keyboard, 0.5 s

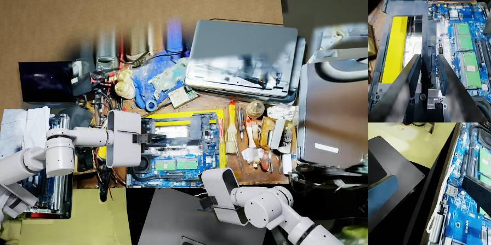R -103 868 -94, -71 71 -6, -34 -27 90, 94. L -208 826 79, 64 77 2, 2 1 -100, 21. Camera 889, -16 97 16, 99 16 0

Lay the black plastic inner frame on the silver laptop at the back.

L> d26 r59 w43 q6 x21
